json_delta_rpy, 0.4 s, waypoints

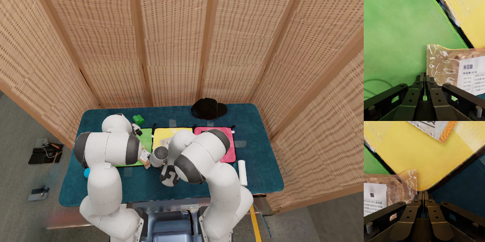R 328 114 19, 16 23 -96, -68 -68 -28, 1. L 431 238 22, -20 -18 -96, -66 -70 27, 1. Camera -98 -36 1208, 54 -3 -84, -3 -100 2

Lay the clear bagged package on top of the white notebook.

{"right": {"position": {"x": 11.4, "y": 13.2, "z": -0.6}, "rotation": {"roll": -0.1, "pitch": 0.0, "yaw": 0.1}, "grip": 0.01}, "left": {"position": {"x": -7.3, "y": -14.8, "z": -1.0}, "rotation": {"roll": -0.4, "pitch": 0.0, "yaw": 0.2}, "grip": 0.00}}
